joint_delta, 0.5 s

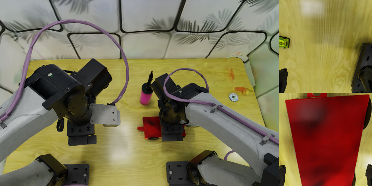R joints 30 75 39 -54 0 117, 162 -138 65, 0 0 -100, -100 -4 0, 90. L joints -38 70 60 -81 0 47, 141 119 171, 0 0 -100, -100 -8 0, 89. Camera 6 -2 700, 40 -6 -91, -3 -100 5

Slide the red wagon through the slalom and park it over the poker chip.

R499534458575498499500 L500500500500500500501
